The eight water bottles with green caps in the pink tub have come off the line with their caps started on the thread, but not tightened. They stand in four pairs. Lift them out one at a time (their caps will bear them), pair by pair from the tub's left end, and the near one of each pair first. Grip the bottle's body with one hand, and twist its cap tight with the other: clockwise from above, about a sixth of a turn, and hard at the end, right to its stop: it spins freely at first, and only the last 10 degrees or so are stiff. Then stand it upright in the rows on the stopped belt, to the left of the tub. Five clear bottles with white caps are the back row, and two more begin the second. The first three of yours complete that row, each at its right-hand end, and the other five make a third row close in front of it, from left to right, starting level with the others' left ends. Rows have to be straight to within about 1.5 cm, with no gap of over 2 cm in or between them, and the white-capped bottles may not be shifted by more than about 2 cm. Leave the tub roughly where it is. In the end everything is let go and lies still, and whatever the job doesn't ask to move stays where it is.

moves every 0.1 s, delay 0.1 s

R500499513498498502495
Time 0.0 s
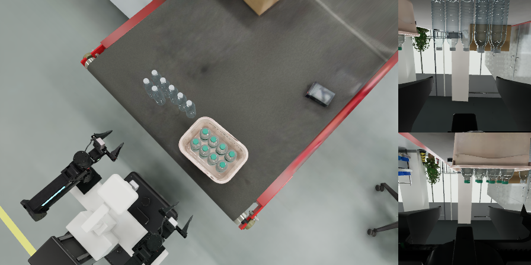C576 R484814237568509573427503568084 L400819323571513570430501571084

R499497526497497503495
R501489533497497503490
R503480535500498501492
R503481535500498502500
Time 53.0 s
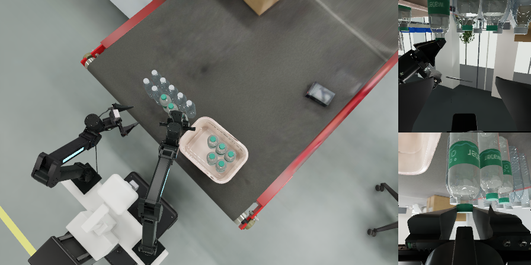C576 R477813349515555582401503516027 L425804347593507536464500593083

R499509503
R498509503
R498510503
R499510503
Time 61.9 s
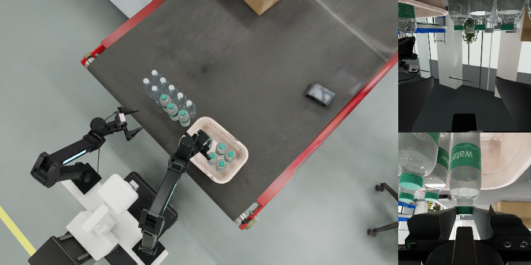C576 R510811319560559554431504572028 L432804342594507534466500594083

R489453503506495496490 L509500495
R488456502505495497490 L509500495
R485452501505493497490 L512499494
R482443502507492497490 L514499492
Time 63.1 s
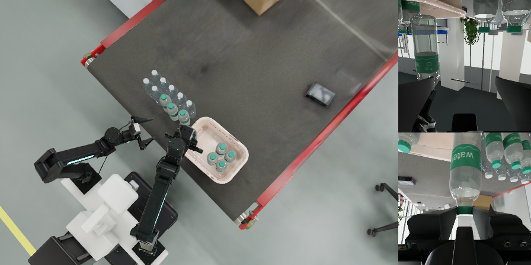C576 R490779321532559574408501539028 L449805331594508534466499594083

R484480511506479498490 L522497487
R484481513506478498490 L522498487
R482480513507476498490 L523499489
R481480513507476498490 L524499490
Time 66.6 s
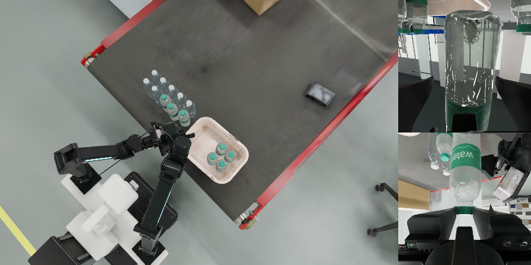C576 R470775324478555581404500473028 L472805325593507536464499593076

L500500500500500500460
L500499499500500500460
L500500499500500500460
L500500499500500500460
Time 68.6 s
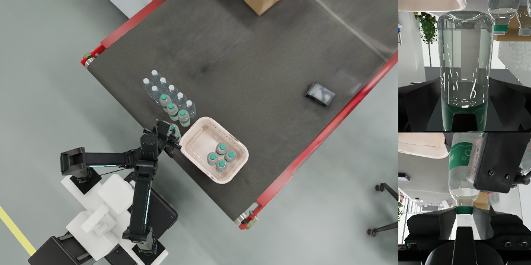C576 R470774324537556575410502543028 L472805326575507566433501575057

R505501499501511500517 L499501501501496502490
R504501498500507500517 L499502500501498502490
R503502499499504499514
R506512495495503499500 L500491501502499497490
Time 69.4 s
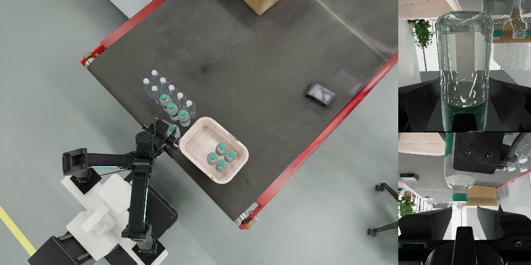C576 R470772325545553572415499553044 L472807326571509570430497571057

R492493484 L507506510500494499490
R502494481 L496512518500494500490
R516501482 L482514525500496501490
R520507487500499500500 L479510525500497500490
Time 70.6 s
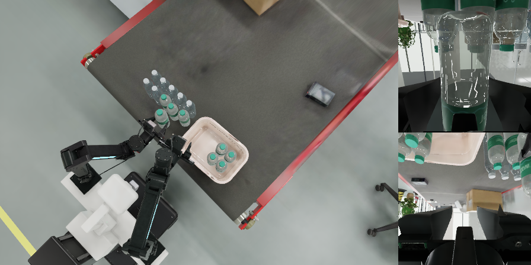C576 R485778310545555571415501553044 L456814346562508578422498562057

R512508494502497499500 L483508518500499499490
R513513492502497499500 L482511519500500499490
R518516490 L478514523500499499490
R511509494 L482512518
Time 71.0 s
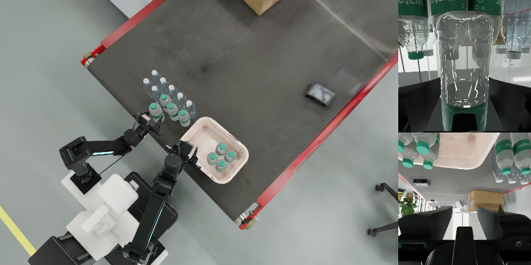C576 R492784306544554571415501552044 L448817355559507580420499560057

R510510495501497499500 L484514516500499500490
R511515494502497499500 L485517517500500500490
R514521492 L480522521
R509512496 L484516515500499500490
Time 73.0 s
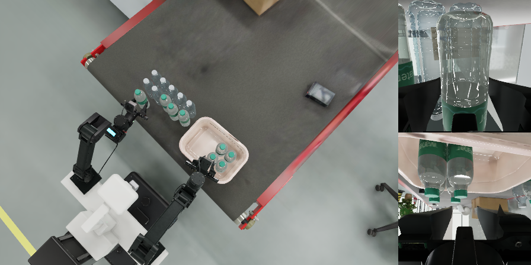C576 R512812294543553573413501550044 L422846383550508586413499550057

R502504499 L496508502
R501503500 L496507501
L498505500
L498503499
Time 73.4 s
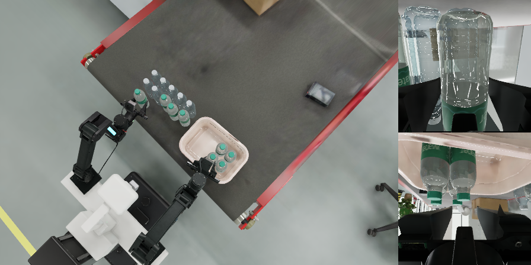C576 R513814293543553573413501550044 L421848384549508587413499550057

L499502498
L499502498
L499503498
L498503498
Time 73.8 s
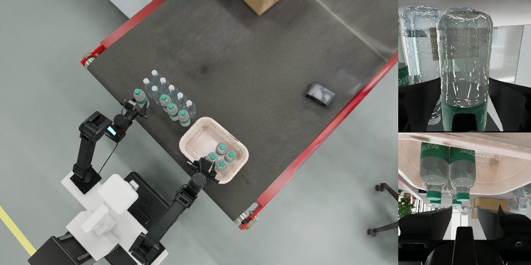C576 R513814293542553574413501549044 L421847384549508587413499550057

L499503498
L499502499
hold
hold
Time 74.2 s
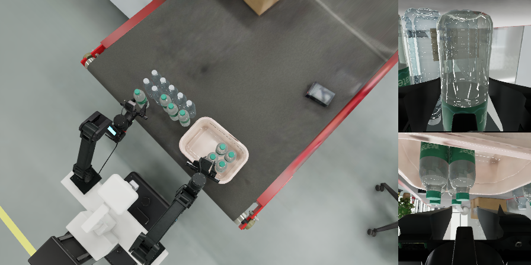C576 R513814293542552574413501549044 L421848384550508586413499550057

hold
R505505506 L502502507501500498490
R510510513 L504503515502500496490
R511513514 L504506515502500496490
R509511513 L503508511502500496490
R506507509 L502509505
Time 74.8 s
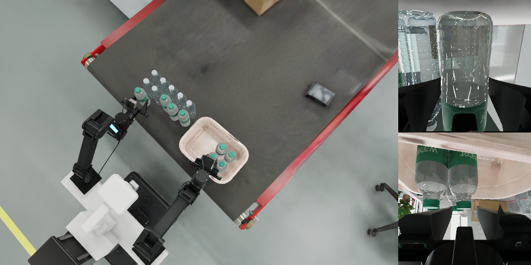C576 R515819297542554574413501549044 L422850388550504587413500550057

R504505506 L501507502
R502501504 L501503501
R501500504 L501503500
R501499503501500500460 L500503500499500500514
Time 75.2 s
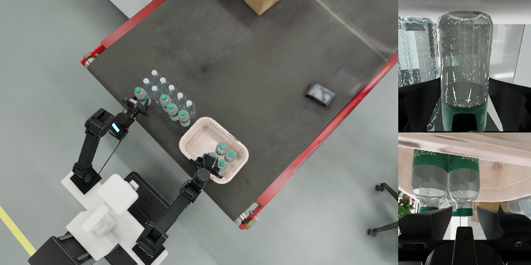C576 R517822299542553574413501549044 L422852389550502587413501550057

R500499502501500500460 L500503500499500500512
R500498502501500500470 L500504500498500500509
R500498502501500500473 L499511498495500502500
R500498502501500500473 L499514498495500503500
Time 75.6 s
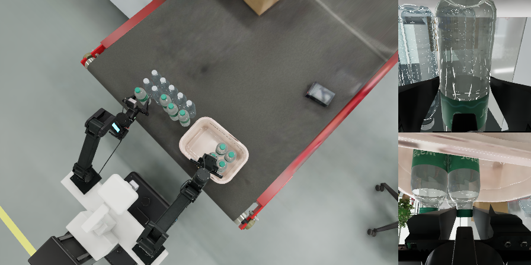C576 R517822299542553574413501549028 L422850390550498587413502550067

R500498501501500500473 L500511499496500503500
R499490501 L499499498497500502500
R499483502 L497488496
R492469507500498500490 L495467493
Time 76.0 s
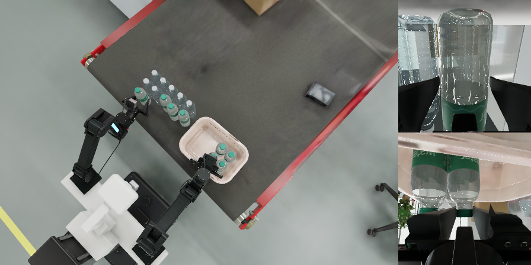C576 R517822299541554573413501549028 L421851389550503587413502550067

R487454513502496498490 L494456490
R482441520504494497490 L493449489
R481437522506493496490 L493450487
R480438522505493496490 L504459477499504501500
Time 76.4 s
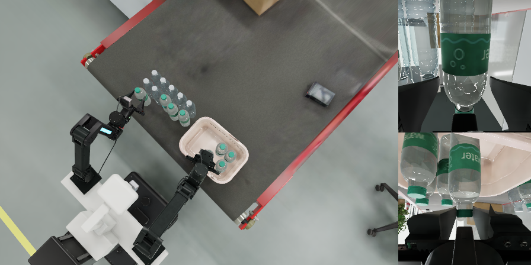C576 R510811303536558573410500544028 L419832385550501587413502550067

R480440521504493497490 L515468467498508502500
R482447518504494497490 L523483464498510502500
R485454515504494497490 L524490468498510502500
R487459514503495497490 L523495470498510502500
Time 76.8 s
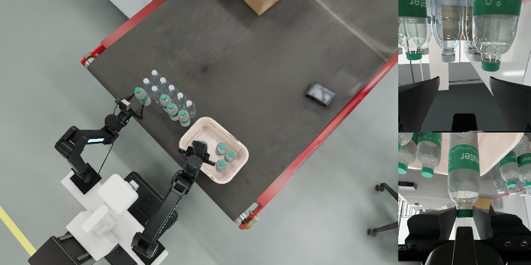C576 R503794309530557577407500536028 L425819374558502582418502558067

R493469510504497497490 L514496481499507502500
R491467510505496497490 L515496480500507502507
R489463512504495497490 L519495475500508502507
R486455515505494497490 L524491469500510501500
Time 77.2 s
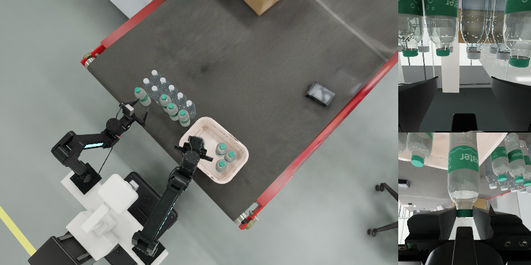C576 R499788313526558577405500532028 L431817365566504575425502566072

R490464511506496497490 L514495481500506501500
R489472511505493497490 L514496481500506501500
R486475513503491498490 L518494475500507502500
R482471516504488498490 L523490469501510502500
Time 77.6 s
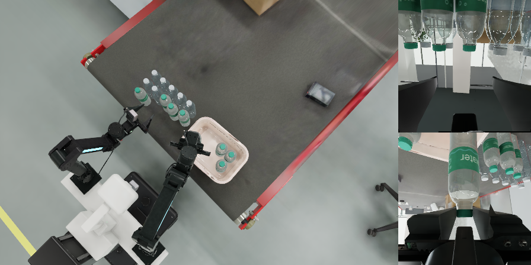C576 R495781316522557579404499527028 L437815357572504569431502572074

R486474511505491498490 L514494482501506501500
R487480511506490497490 L514495482500506501505
R487484511505489497490 L519492476500507501505
R485484513505487497490 L523489469501509501500
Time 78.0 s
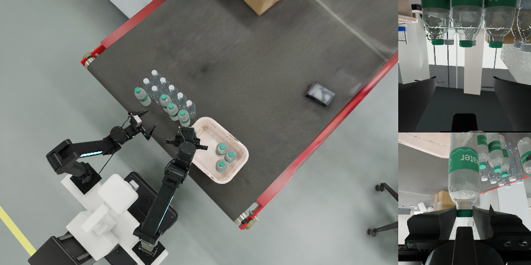C576 R490777320512558581401498516028 L444813348579505561438501579076

R489483509505491498490 L514493482501506501500
R487483509506490498490 L514494483501506501500
R486484511506489498490 L518492476501507501500
R484485512505487498490 L523488469501510501500
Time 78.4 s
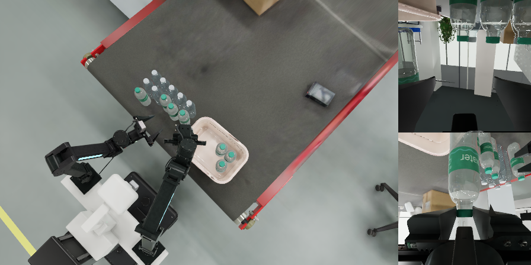C576 R485778323502558581400499503028 L452810338585506552448501585078

R488486508505490498490 L514492481501506501500
R484485505505489498490 L516493483500505501505
R482484505506489498490 L520493480500506501505
R480485505506488498490 L521492479501507501500
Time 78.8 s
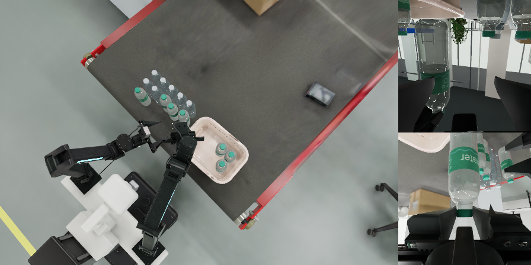C576 R481778325493559581400499492028 L459807329590507543457500590082

R482486504505489499490 L516495484501506501500
R489485504505492499490 L509497491501503501500
R489484501506494499490 L510498497
R487484498506494499490 L513498501501501500500
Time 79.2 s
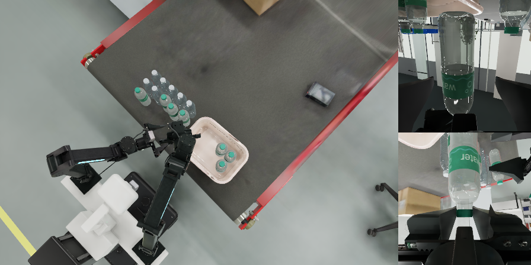C576 R477778326485559579401498483028 L465806324592507538462500593083

R486484498506493499490 L513498502
R486482499507493499490 L510497502
R487482499506494499490 L509497501
R488483499506495499490 L509498501
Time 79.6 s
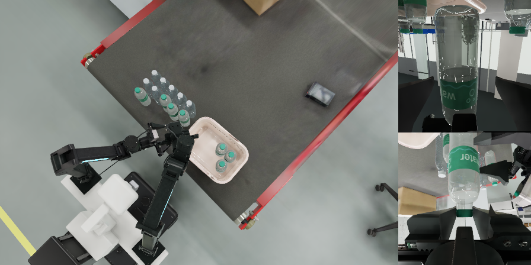C576 R474779325482559579402498479028 L469805325593507537463500593083

R488483499506495499490 L509498501
R489482499506494499490 L509498501
R490483500506495499490 L506498501
R492484500506496499490 L503499500
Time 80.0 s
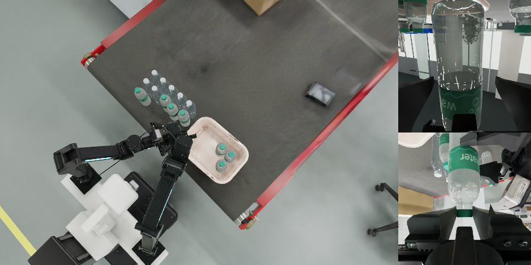C576 R472779324480559578403498476028 L472805325593507536464500593083

R494483500506497499490
R496483501506497499490 L501498500
R496483501506497499490 L501498500
R496483501506497499490 L501498500
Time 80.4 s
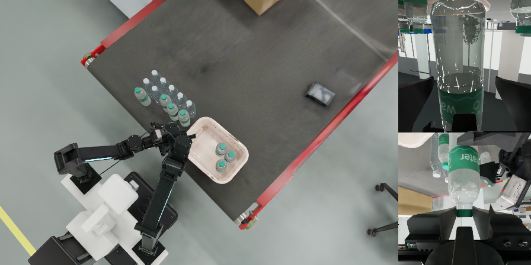C576 R471779324479559578403498475028 L472805325593507536464500593083

R497484501506498499490
R498488501505498499490
R499495501
hold
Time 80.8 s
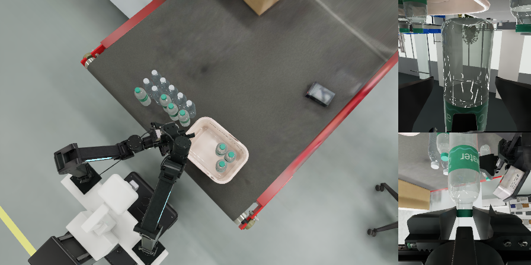C576 R470774324477554581404500473028 L472805325593507536463499593083

R501503500
R501502500
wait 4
L499500500500501500491
L499500500500501500491
L499500500500500500460
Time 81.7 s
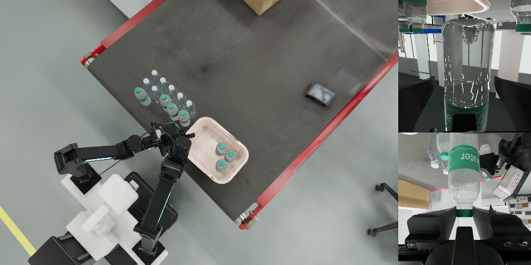C576 R470774324477554581404501473028 L472805325593507537463499593079

L499500500500500500460
L499501500500500500460
L499500499500501500460
L499500499499501500460
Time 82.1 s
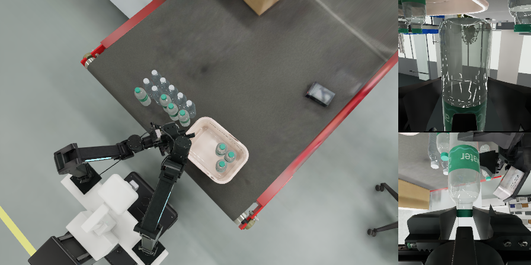C576 R470774324477555581404500473028 L472805325593507537463499593058

L500500499500501500460
R501500500500505500490 L500500500500498500490
R501500500500509500490 L500499500500496500490
R502499501500515500490 L500498500500493499490
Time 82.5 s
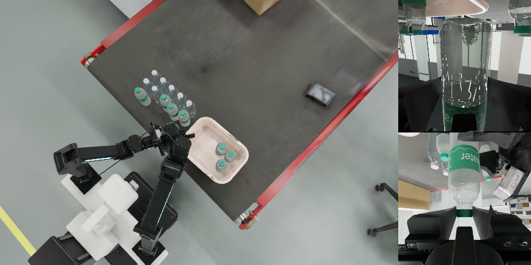C576 R470775324479555581403500475028 L472806325592508537462499593057

R502498501500519500490 L500498501500491499490
R503498501500521500490 L500497501500490499490
R503498501500521500490 L500497501500490499490
R504497500501521500490 L501497502501490499490
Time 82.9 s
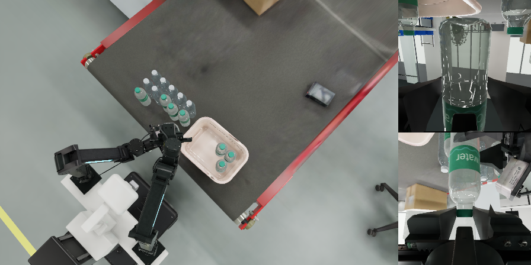C576 R470775324497556583400500496028 L471806325588508547453499588057

R504497500501522500490 L501497501501490499490
R504497499501522500490 L501497501501490499490
R504497499501522499490 L500497501501490500490
R505497498500522499490 L500497501501490500490
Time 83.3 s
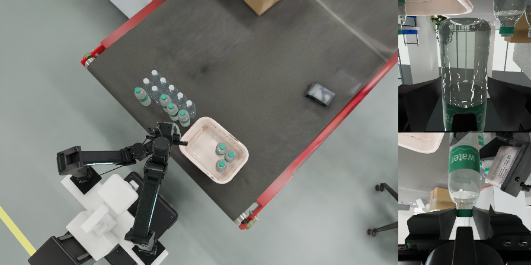C576 R470775324517555581402501520028 L471806326581508558442500582057

R505498498500523499490 L500498501501490500490
R506499498500521500490 L500499501501491501490
R506500497501521501490 L499500501501491501490
R504498497501518501490 L499499501501492501490
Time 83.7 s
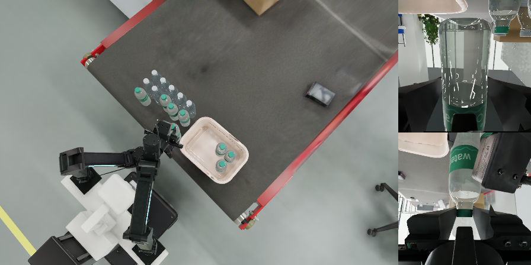C576 R470775324535556575409502541028 L471805325575508565434500575057

R503498497501515500490 L500498501501493501490
R502499498501509500518 L500498501501496500490
R502500497501506500518
R501500497500504500515
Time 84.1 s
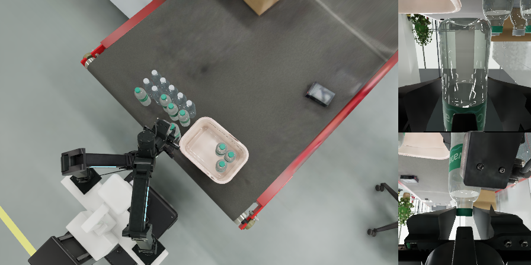C576 R470773325544554572414500552035 L471807326571509570430498571057

R504507495496504499500 L501490500501499497490
R504511494495504499500 L502483501502499494490
R503510495496503499500 L501485501502499494490
R502507497497501500500 L500489502501499496490
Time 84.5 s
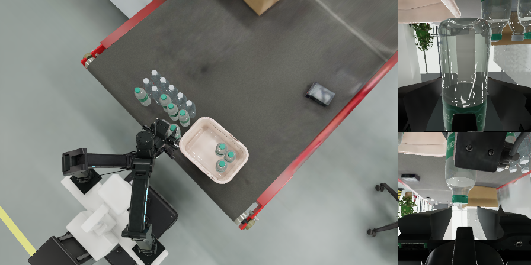C576 R470772325545553572416500554044 L471808325571510570430496571057

R496498491 L504500505500496498490
R491490485 L508508509500494500490
R506493484500503499500 L496513518500491500490
R526502487501506499500 L482515525500489501490
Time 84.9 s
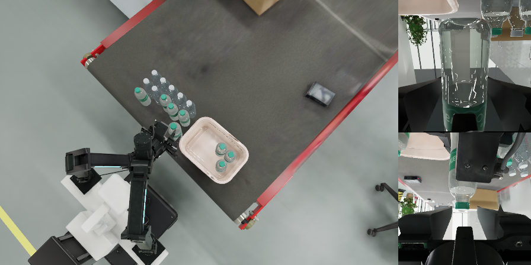C576 R469772322545555570416501554044 L473807327568507573427498568057

R531508492500506499500 L479510524500489500490
R530508493500506499500 L477511526500488500490
R530506493501505499500 L476514527499488500490
R535508492501506500500 L475516527499488500490
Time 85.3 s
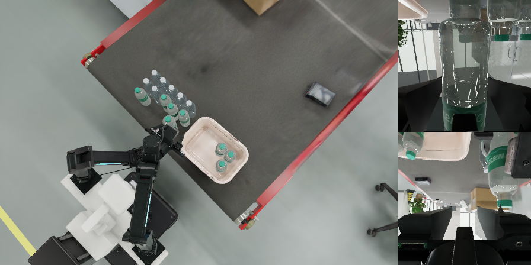C576 R480775318552555566421502561044 L465810337556507583417498556057

R523505495501504500500 L482512519499491500490
R520508496501503499500 L482513519500491500490
R524513495501503499500 L480515521500491500490
R533516492501505499500 L475519526499489501490
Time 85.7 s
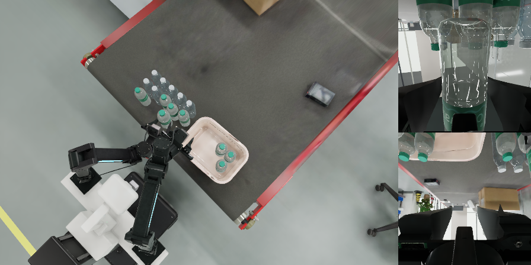C576 R490779315556554562425502566044 L458814345545506589411498545057

R521508496502503500500 L481514519499491501490
R517510497502502500500 L482517518499492501490
R519517497502503499500 L482522519499492501490
R526525494501505499500 L479528522499490501490
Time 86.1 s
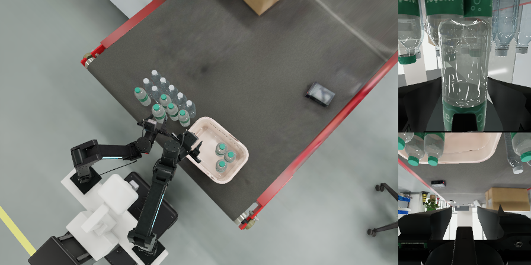C576 R499785313560554559429501570044 L450818353534506594406498534057

R518514497501503499500 L484520516499493501490
R517515498501502499500 L484521514500493500490
R519521497501502499500 L484525516500493500490
R524528495500504499500 L481533519499492501490
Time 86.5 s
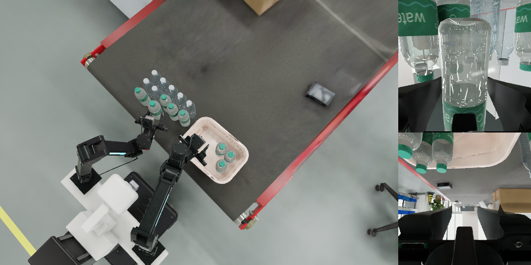C576 R505791312563553557432501574044 L444824359525506597403498525057

R515518498 L486523512499494501490
R515516498501502499500 L485521513499493500490
R518518497502502499500 L486523514500493500490
R520523496501503500500 L485528514499494501490
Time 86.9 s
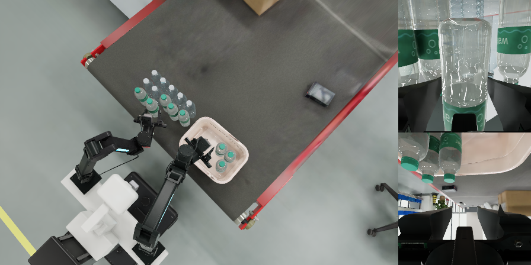C576 R513801310566553554436501577044 L439834365515506599401498515057

R516520497500502500500 L486526511499494501490
R508509500 L490515507499496500490
R507507500501501499500 L491512506499497500490
R507508500 L493513505499498501490
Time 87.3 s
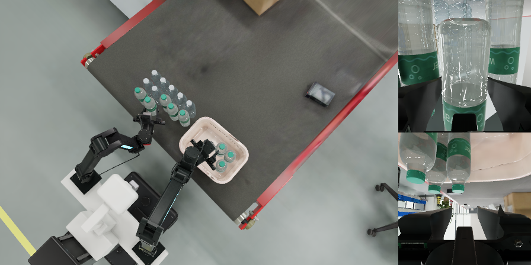C576 R518807308567553551439501579044 L435841370509506599400498509057

R508510498 L493516505499497502490
R508509498 L493515504499497502490
R506506499500501500500 L492513504499497501490
R505507500 L492512503
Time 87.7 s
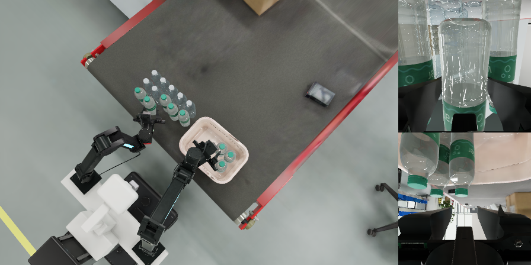C576 R521811308568553551440501580044 L433844372506506600400499506057

R505506499 L493512503
R507506499 L494512503499498502490
R505505499501501499500 L495511502
R502504500 L496509500
